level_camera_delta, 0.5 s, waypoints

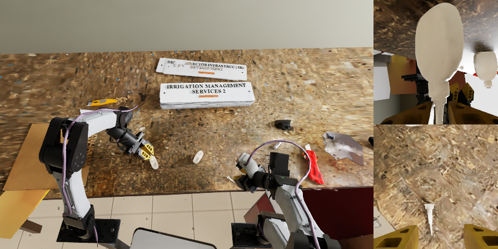R 215 843 347, -51 72 47, 67 -1 74, 36. L -142 825 422, 73 61 -31, 43 -6 90, 12. Camera 914, 1 82 57, 100 -1 0

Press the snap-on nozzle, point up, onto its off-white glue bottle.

R497505495499499503500 L501498500500500498488
